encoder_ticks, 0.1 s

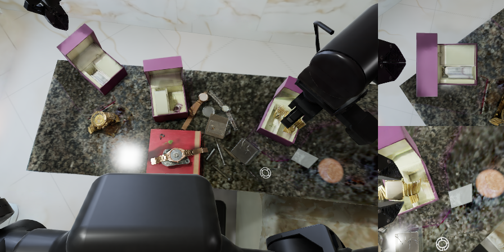R joints 25 -132 -36 -116 61 -73 4, 354 -308 135, 7 -8 -99, -72 69 -10, 34. L joints -113 41 -114 -46 19 -35 -91, 566 364 178, 0 0 -100, -80 60 0, 0. Camera 113 -52 761, 29 4 -96, 9 -100 -1
2338,543,1640,724,2746,1212,2097,34,761,2512,748,1526,2263,1655,1015,0

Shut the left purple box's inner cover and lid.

2338,543,1640,724,2746,1212,2097,28,757,2537,738,1467,2249,1687,1040,0
